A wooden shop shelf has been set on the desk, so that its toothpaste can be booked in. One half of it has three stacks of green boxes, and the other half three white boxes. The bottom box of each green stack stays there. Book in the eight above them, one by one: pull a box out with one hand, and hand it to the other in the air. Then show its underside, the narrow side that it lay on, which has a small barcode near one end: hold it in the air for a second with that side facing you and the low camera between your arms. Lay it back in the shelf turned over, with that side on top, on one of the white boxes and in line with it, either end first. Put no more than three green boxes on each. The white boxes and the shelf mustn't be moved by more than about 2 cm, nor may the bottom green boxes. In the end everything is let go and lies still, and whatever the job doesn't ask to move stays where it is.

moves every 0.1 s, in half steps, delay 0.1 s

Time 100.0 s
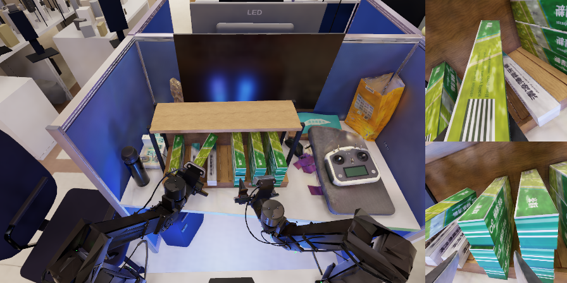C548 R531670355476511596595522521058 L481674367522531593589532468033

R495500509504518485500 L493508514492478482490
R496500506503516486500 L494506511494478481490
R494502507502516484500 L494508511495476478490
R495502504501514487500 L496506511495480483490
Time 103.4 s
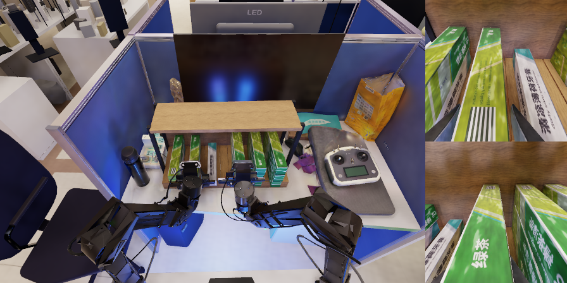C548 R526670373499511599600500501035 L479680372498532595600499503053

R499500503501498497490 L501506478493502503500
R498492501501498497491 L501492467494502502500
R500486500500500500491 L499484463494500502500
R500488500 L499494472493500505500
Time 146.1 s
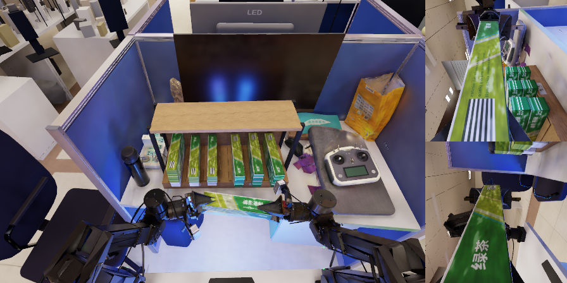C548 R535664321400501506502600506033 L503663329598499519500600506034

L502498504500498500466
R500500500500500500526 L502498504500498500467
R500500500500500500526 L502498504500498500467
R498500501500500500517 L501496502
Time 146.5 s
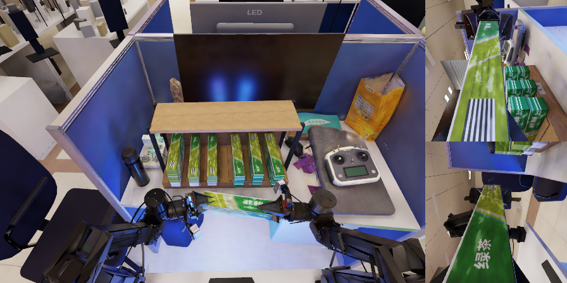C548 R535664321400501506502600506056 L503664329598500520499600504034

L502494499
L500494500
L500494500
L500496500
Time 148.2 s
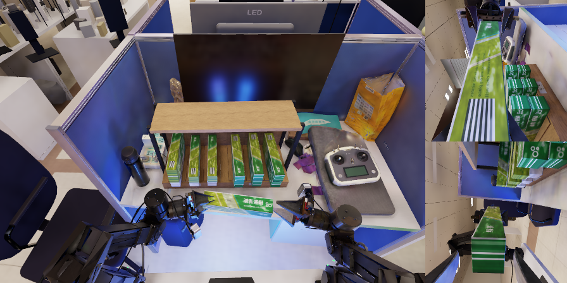C548 R551663325407499536502600509058 L503663330597499524500600503033

R525508522509522496500 L491508519471472498490
R519512529512522493500 L489510524465470495490
R515510530516522491500 L485508526465468495490
R507512532517522488500 L483508527466468493490
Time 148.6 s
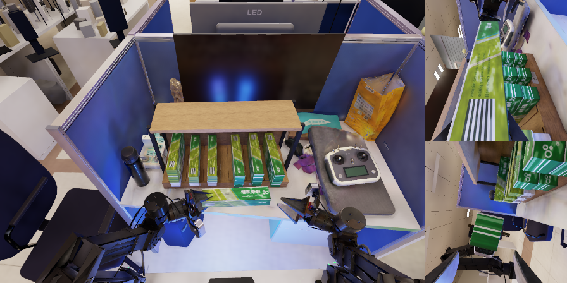C548 R555664330412499548508598516058 L501663334591503541503599486033

R503514532520522485500 L484508529466468491490
R497516534521522482500 L482508529466466491490
R493518534523522482500 L480504530467466488490
R488518533524522479500 L480502535468468488490
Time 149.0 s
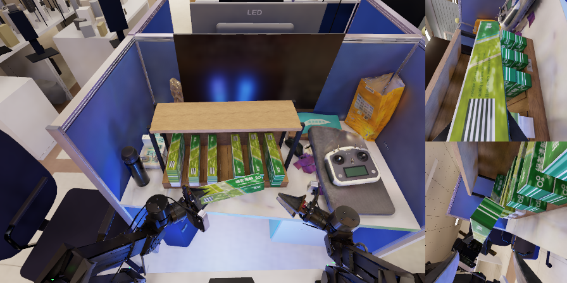C548 R554667336419501559520594527058 L498665339581510558512594467033

R488516532526524475500 L480498535469468485490
R486516532526524474500 L480496535471468482490
R483516531525524472500 L480496535472468481490
R479514531526524469500 L478496536472468481490
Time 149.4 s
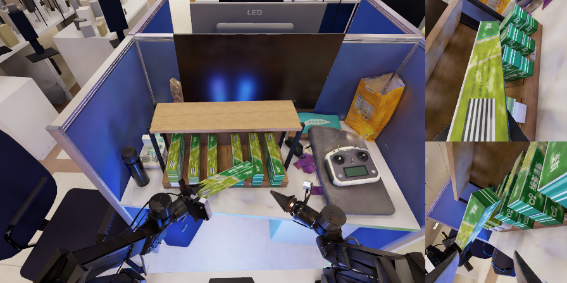C548 R550670341427504569539585536058 L494666345569515571528585455033

R477512532527526467500 L480496535473468479490
R479512531525528467500 L480496535475466478490
R478510529523528468500 L480496535475466478490
R477510527522528466500 L478494536476468475490
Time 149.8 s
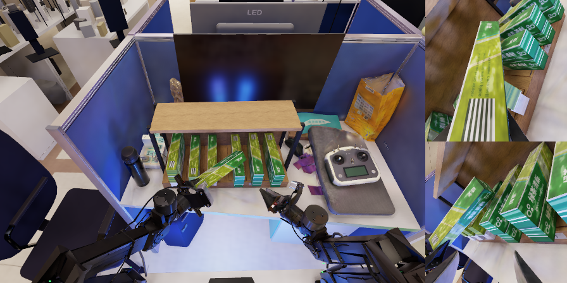C548 R544674346439507579561568540058 L491666352554521581547572450033

R476510526522528464500 L478496536478468475490
R477510523520528465500 L480496535480468474490
R476510521518528466500 L479494533480466474490
R477510518514530466500 L481492532481466471490
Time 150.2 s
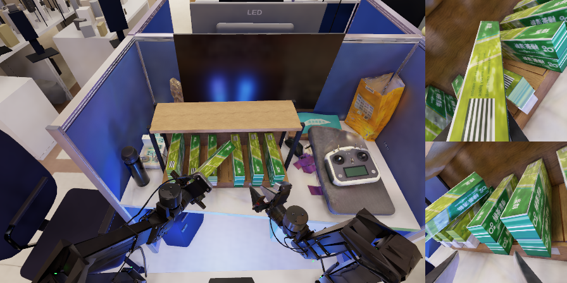C548 R538676350454509588580548537058 L487667358540527588567557452033

R479510518514530466500 L480494530483466470490
R481514517510528467500 L480496528485468470490
R481514512508528468500 L481496528486466469490
R482510510509528470500 L483496527488466468490
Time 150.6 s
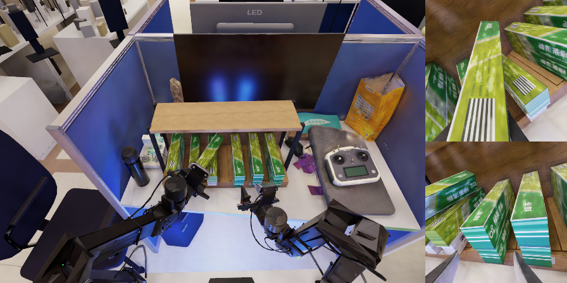C548 R532678353471510595593527525058 L484667363526531591584539463033

R486514508504526470500 L483496525489466470490
R498510505503516481500 L487494516494478481490
R497510503501514482500 L489496514496478480490
R493510503501516482500 L490496513497478477490
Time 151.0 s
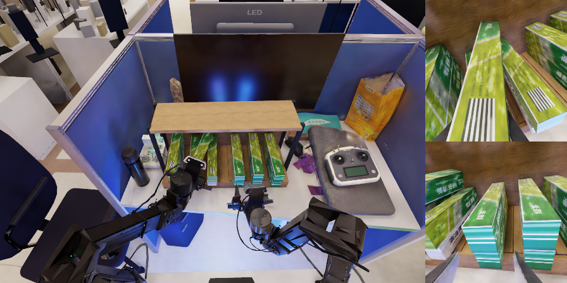C548 R529680354484510598598513514058 L482667367516533593594525475033

R493506503500514485500 L488496512498478479490
R499510503500512485500 L488494512498476479490
R494510502500512485500 L489496514497474477490
R494510501500510489500 L491496510498480481490
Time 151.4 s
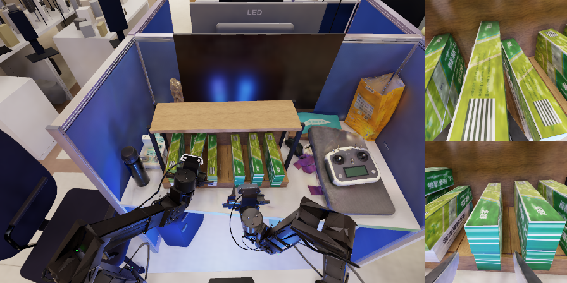C548 R527681355493510599600504507058 L481668369507535594599511488033

R496506502500508491500 L490496507499480483490
R498508501500508489500 L490496507501480482490
R500506500499506492500 L492494506502486488490
R502504499 L493494503502492495490
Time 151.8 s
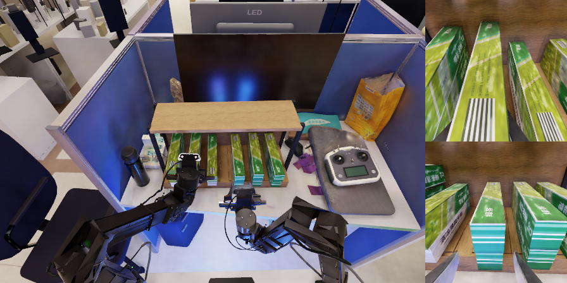C548 R526681355498509600600499503058 L480668370501535594600501498034

R504504498 L496492502
L496492502
L496492502
L496492502
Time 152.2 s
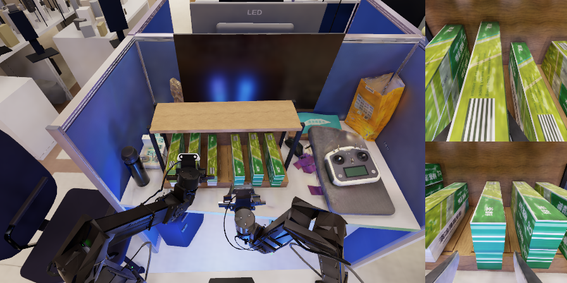C548 R526681355498510600600498502058 L480668370501535594600501499034

L496494502
L498496501
hold
hold
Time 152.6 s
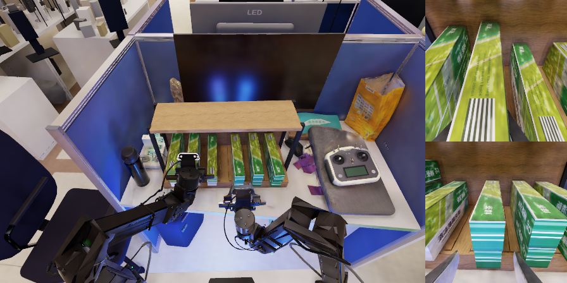C548 R526682355499510599600498502058 L479668370500535594600501500034

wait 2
R499500518 L501502502
R499500533501498502500 L500506504499498498490
R496502552 L500512504
R495504559499498503500 L500516504
R493504555 L499514503
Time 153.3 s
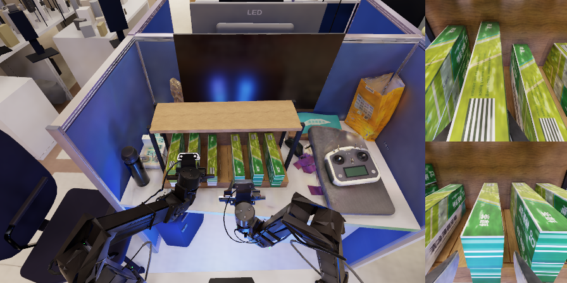C548 R526681364499509600600500501058 L480668371500535594600500500034

R493506549 L498514501
R494506535499496498494 L497512499499500498520
R496504526499496498494 L497510499499500498520
R496504515499498498469 L499508498497500499517
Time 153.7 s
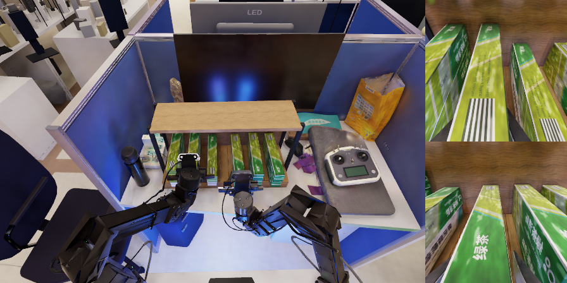C548 R526682371498510599600500502053 L480668371500533595600498501050

R496502511499498498472 L498516494
R498504505499498498484 L499512487494500502500
R497504503499498498490 L498508479493502503500
R496496502500498500491 L500492470494502502500
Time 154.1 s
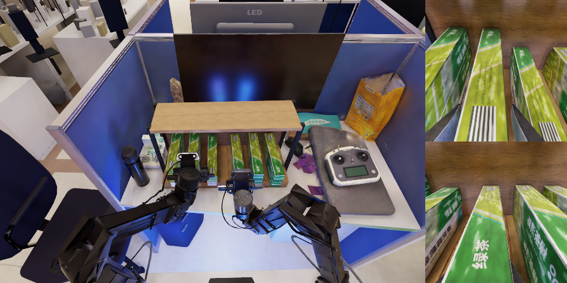C548 R526682371499510599600500501034 L479667370500532595600498501053

R498490501500498500492 L500486465495502504500
R499490503500498500492 L499496472493500505500
R498488501 L497500477493500505500
R497484499 L498500481493500503500
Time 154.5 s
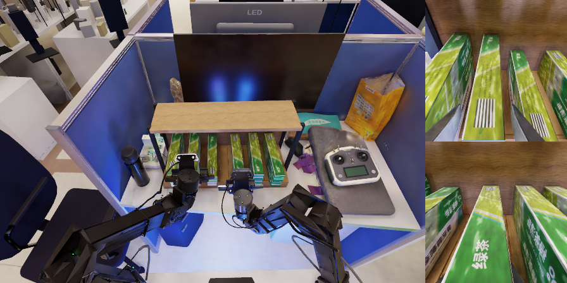C548 R526681371498511599600499502034 L479662366500533595600498501053

R497482499 L501492482
R497482499 L500496485494500502500
R497482499 L500500485495502504500
R497480499 L499502487495502504500
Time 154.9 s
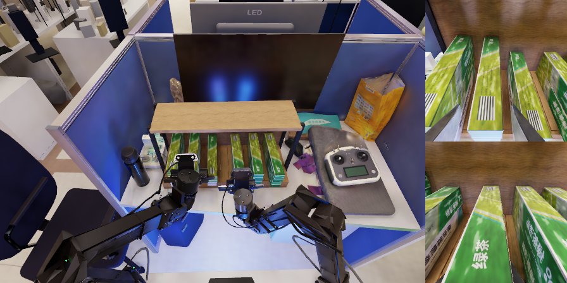C548 R526680371498512599600498502034 L480659363500533595600497501053

R497480499 L500500489495502504500
R497480499 L500500489495500504500
R497482499 L500502491495500504500
R498484501 L499508494495500504500
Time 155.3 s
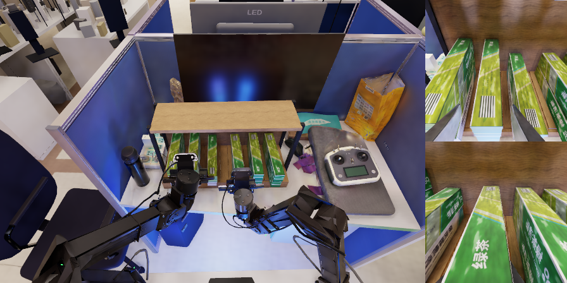C548 R526679370498512599600498503034 L480657362499532595600498501053

R498484501 L500512496494502502500
R498484501 L500512496494502502500
R498484501 L501512497494502502500
R499488503 L501512497494502502500
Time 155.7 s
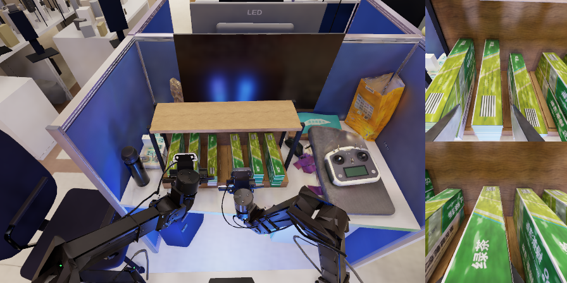C548 R525679370497512599600498503034 L479657361499533594600498501053

R499490503 L501510497
R499492503 L502508499
R500496500 L502504499
hold
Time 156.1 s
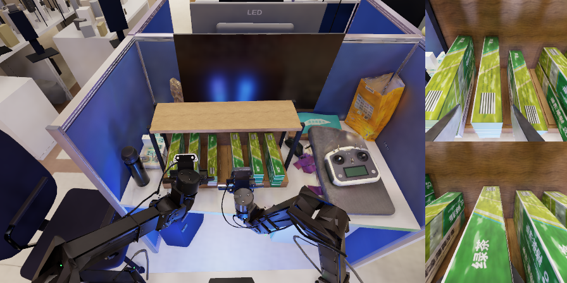C548 R525678370497510599600499503034 L480658361500535594600499501053

hold
hold
hold
R500498496499498503490 L501500497501506506500
R501494493498494505490 L503502497501512513500
